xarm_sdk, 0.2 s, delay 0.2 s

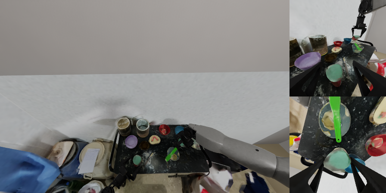R 453 -246 127, 1 -1 -100, 83 55 0, 71. L 325 129 119, 74 -67 -4, -67 -74 1, 84. Base. Camera 157 59 897, 74 0 -67, 0 -100 0
right.set_servo_cartesian([452.9, -246.1, 127.1, -180.0, 0.9, 123.5])
right.set_gripper_position(673)
left.set_servo_cartesian([324.8, 128.7, 119.4, 161.1, -87.6, -23.4])
left.set_gripper_position(792)
base.move(0.0, 0.0, 0.0)

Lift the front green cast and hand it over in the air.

right.set_servo_cartesian([431.8, -197.9, 122.3, -179.3, -0.1, 133.7])
right.set_gripper_position(285)
left.set_servo_cartesian([329.8, 129.5, 127.1, 163.1, -87.9, -34.1])
left.set_gripper_position(808)
base.move(-0.1, 0.0, 0.0)
